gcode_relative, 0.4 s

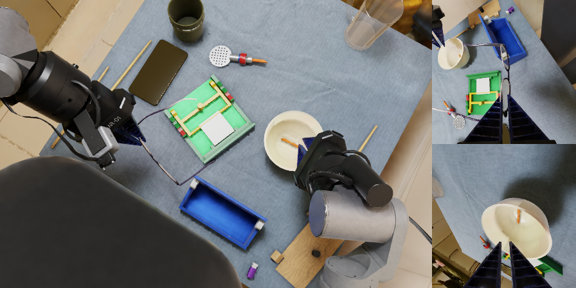R 377 -144 116, 43 25 -87, -89 -4 -45, 14. L 201 132 195, 1 -64 -77, -87 37 -32, 10. Camera 167 -56 904, 14 9 -99, 52 -85 0

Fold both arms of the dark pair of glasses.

T1 G91 G1 X-53.1 Y18.9 Z14.5 A2.7 B-0.1 C4.8 S0.0
T2 G91 G1 X36.6 Y-16.7 Z0.6 A3.6 B-8.6 C-6.7 S0.0
